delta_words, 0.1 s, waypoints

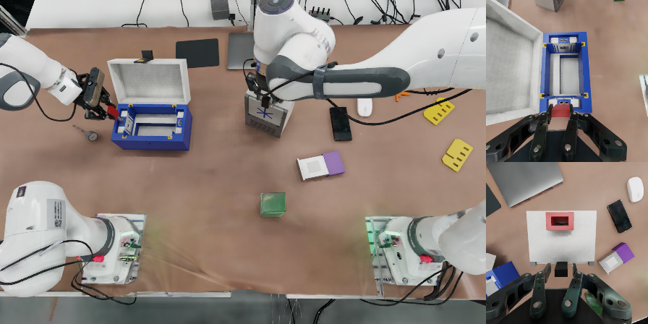R 61 700 448, 1 100 0, 90 -1 -43, 48. L -502 773 452, 27 96 3, -1 3 -100, 36. Camera 933, -2 95 31, 100 2 0

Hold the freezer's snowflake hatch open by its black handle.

R left 1 near 1 tipaway 0 close 1 L right 4 up 1 near 2 tipright 1 close 36
